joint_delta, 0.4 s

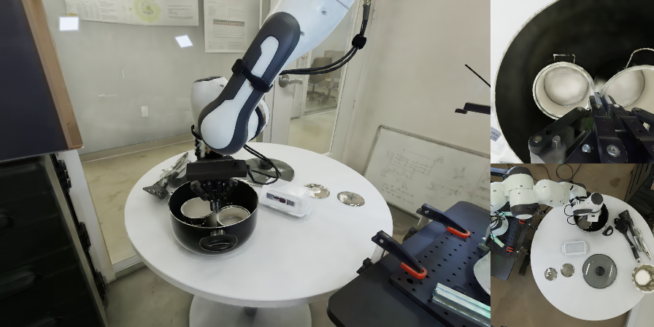R joints 25 44 3 -106 -5 148 58, 546 295 78, -3 -1 -100, 45 89 -2, 4. Camera 33 553 502, 74 -51 -45, -55 -83 3

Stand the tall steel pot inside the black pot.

R503525497517499523504496
